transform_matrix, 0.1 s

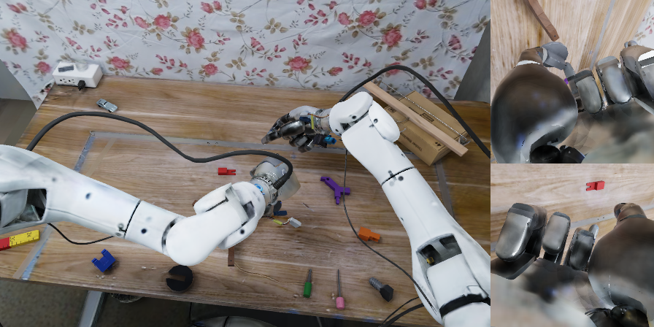R 666 -52 157, -4 88 -46, -78 26 57, 33, tips 30 -137 246, 30 -180 245, 29 -143 144, 51 -138 138, 63 -148 117. L 489 -69 148, 26 24 -93, 87 -49 12, 32, tips -44 149 230, -43 192 230, -14 157 133, 6 159 130, 23 168 117. Camera 36 -36 891, 60 4 -80, 6 -100 0
right matrix: -0.623 -0.781 -0.040 0.666 -0.385 0.262 0.885 -0.052 -0.681 0.567 -0.464 0.157; gripper: 0.033; thumb: 0.030 -0.137 0.246; index: 0.030 -0.180 0.245; middle: 0.029 -0.143 0.144; ring: 0.051 -0.138 0.138; little: 0.063 -0.148 0.117
left matrix: 0.425 0.866 0.264 0.489 0.840 -0.486 0.241 -0.069 0.337 0.119 -0.934 0.148; gripper: 0.032; thumb: -0.044 0.149 0.230; index: -0.043 0.192 0.230; middle: -0.014 0.157 0.133; ring: 0.006 0.159 0.130; little: 0.023 0.168 0.117

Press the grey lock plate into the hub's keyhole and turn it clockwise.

right matrix: -0.623 -0.781 -0.039 0.666 -0.384 0.262 0.885 -0.052 -0.681 0.567 -0.464 0.157; gripper: 0.035; index: 0.030 -0.179 0.245
left matrix: 0.258 0.950 0.174 0.480 0.945 -0.286 0.160 -0.033 0.201 0.123 -0.972 0.146; gripper: 0.000
